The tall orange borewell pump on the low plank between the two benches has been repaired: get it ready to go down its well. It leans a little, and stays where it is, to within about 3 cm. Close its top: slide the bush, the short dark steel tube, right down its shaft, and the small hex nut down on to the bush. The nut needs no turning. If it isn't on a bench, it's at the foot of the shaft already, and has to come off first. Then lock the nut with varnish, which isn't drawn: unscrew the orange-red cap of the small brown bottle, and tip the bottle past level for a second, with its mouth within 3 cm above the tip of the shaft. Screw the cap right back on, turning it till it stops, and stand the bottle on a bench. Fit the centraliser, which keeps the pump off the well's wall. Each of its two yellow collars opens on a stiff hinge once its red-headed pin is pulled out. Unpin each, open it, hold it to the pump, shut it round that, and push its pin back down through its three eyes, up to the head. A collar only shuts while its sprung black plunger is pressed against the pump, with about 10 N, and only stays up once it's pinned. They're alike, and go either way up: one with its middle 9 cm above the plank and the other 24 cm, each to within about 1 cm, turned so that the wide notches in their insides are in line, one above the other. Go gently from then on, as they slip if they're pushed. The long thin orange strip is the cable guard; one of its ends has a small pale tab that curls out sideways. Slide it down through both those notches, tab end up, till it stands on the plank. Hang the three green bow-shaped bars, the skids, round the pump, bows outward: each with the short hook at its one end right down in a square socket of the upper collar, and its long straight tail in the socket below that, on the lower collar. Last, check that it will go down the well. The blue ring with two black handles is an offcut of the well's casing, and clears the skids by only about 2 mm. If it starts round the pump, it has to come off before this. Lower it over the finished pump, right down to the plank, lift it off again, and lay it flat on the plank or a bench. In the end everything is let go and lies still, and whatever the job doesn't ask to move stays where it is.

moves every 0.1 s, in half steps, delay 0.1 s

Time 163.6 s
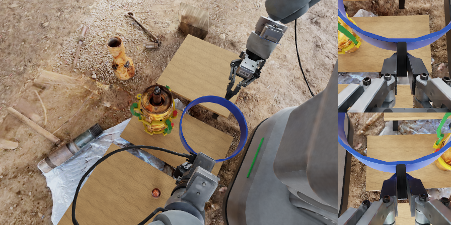C568 R547642319469582452412494547012e645550396 L519641269522583551588505453012e515542148

R463380519506500510490 L462378522504502511490
R450384526505498513490 L451382528505502513490
R425406538505498513490 L426404540505500513490e487534505
R408426548506500510490 L409424550505500513490e463596519
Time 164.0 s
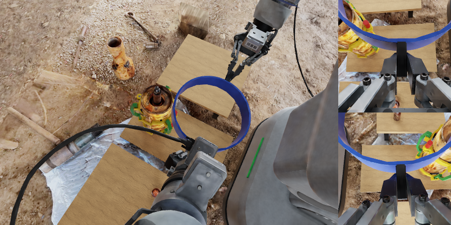C568 R539619323465582454412488546012e647545395 L512618273518583552587511452012e517537148

R394466556504500507490 L393464559507500508490
R387496560 L386494563506500503490
R396536557e411572514 L396534559502498496490e442634577
R405560552498502497490e416570506 L404558554501498495490e451604576
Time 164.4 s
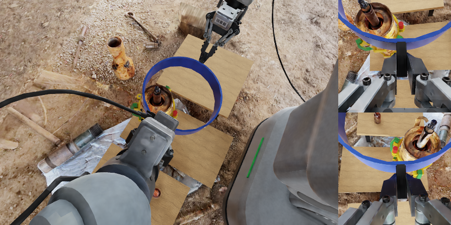C568 R519615334462581456412483545012e632555400 L491614284514583554586517452012e507560156

R426586540497502490490 L425586543501498490490
R438598533497502490490 L436602534500500488490
R464602518498502488490 L463606519498500485490
R482598508497502486490 L480602509498500485490
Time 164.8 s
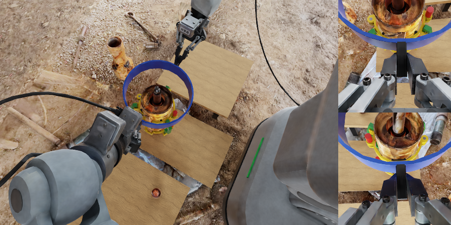C568 R504632342465583456412488546012e617567400 L476632292518582554587512452012e501577169

R493570504497500490490 L491572505500500491490
R499546503 L498544504
R501520502 L499516503
R502508499
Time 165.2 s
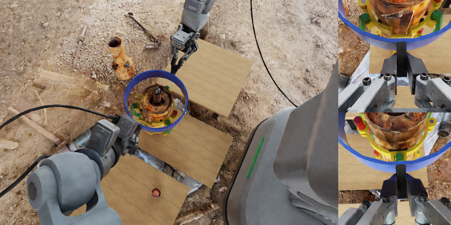C568 R502644343469584455412493546012e612571399 L474645293522581554588507452012e501582173

hold
L499496503
L499496503
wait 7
R500506500 L498504501
R500512500 L498510501
R502526499 L500524500
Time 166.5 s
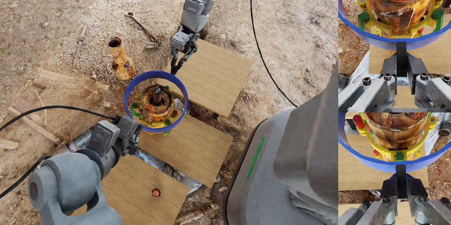C568 R502645343469584455412493546012e612572399 L474646293522581554588507452012e501583173

R502536496500502500490 L500534500
R503544498 L500542500
R500546500 L500546500
R500548500 L501548502
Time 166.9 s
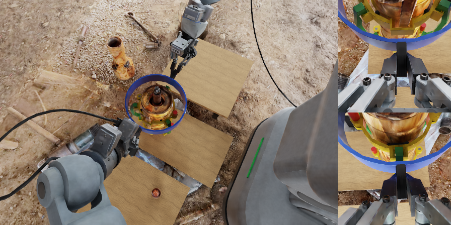C568 R501652343468584455412492547012e612574398 L473652293522581554587508452012e501585174

R500548500 L501548502
R500548500 L501548502
R500548500 L500548500
R500548500 L501548502
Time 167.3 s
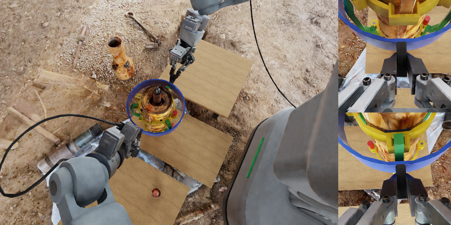C568 R501661343468584455412492547012e611577397 L473662294522581554587508452012e502588176

R500548500 L501548502
R501548502 L501548502
R501548502 L501548502
R500548500 L501548502
